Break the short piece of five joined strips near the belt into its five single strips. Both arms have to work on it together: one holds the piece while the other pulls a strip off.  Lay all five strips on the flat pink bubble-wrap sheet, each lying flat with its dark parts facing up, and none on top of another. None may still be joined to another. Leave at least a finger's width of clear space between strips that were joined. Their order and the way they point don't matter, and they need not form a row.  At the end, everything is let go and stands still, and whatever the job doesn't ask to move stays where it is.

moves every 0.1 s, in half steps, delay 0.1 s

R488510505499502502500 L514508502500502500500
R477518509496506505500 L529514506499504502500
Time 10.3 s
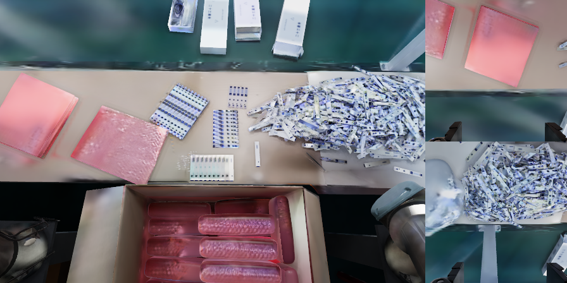C571 R650583325502588548400501502088 L351587329500590544400499502088

R448540519489512509500 L568532512497512503500
R424560528484520516500 L601548519496520505500
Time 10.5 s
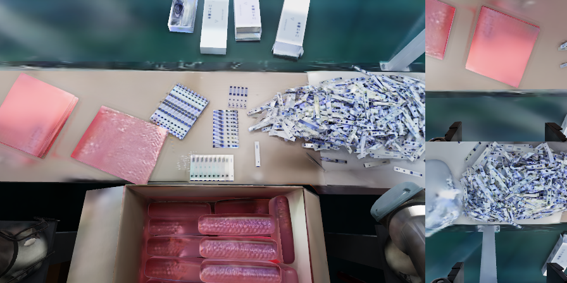C571 R648584325502588547400500503088 L353588329500590544400499503088

R402576536478528520500 L638568525494532508500
R389586540474534525500 L667582531492540509500
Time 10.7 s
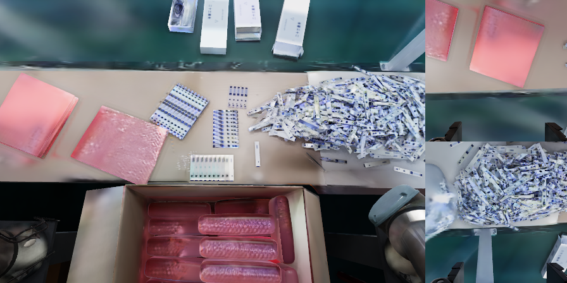C571 R644587327500590544400497507088 L358591330501590543400498506088

R382592542468540528500 L686592533490550512500
R377596543466544531500 L697596532488556514500
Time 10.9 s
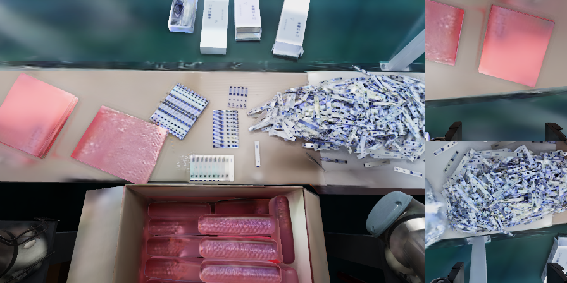C571 R638592329499592540401492514088 L367595332503591542401496514088

R377594543463546534500 L703598532487562515500
R379592542462548536500 L706600532487566515500
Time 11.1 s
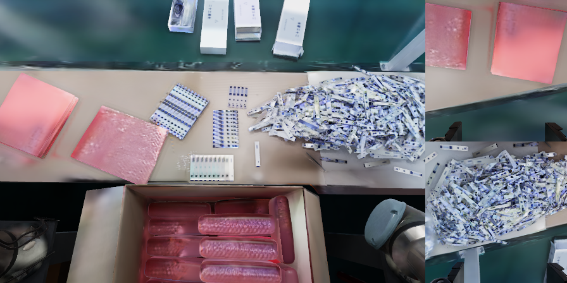C571 R631598332495594533404487523088 L379601335505592539403494525088

R382588542461548538500 L707602533486570517500
R383586540461550538500 L707602533486574517500
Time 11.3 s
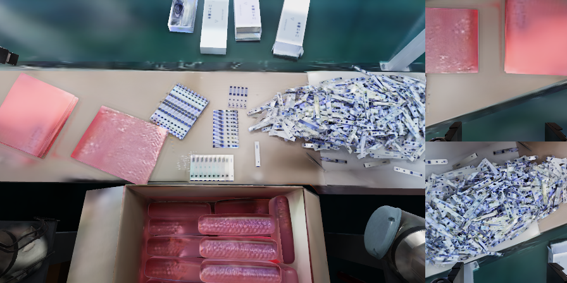C571 R624604335491596526408482534088 L391607337507593536408492538088

R384584539459550539500 L707602533485576518500
R387582538459550539500 L709600534483578517500
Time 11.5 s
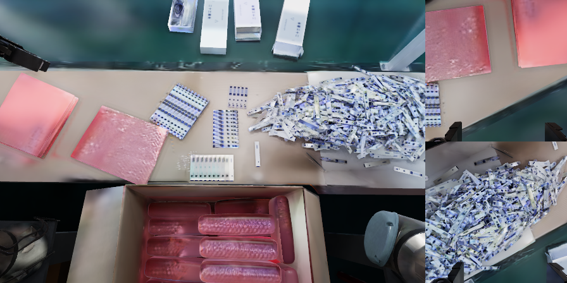C571 R617609337486597520413478545088 L403613339508595531415490552088

R390580538459550539500 L709600534483580517500
R390578538459550539500 L709600534483580517500
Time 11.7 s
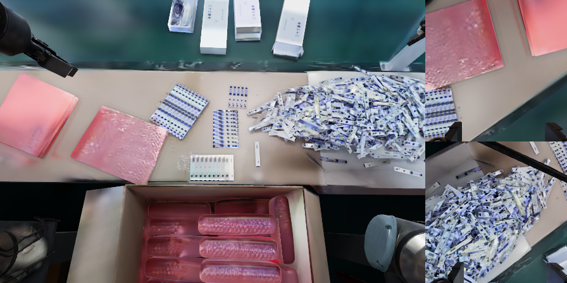C571 R610614339479597513421475556088 L416619341509596527425489565088

R390578538461550538500 L709602534483580517500
R390578538459550536500 L706602534483580517500
